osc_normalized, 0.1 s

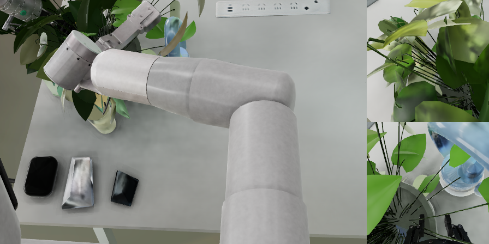R 525 30 116, 50 -12 -86, -65 -71 -28, 35. L 633 161 122, 23 -43 -88, -69 -71 16, 36. Camera 9 -211 857, 46 14 -88, 5 -99 -13

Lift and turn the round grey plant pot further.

[-0.002, 0.001, 0.002, 0.000, 0.000, 0.000, -0.02, 0.003, 0.000, 0.000, 0.000, 0.000, 0.000, -0.04]
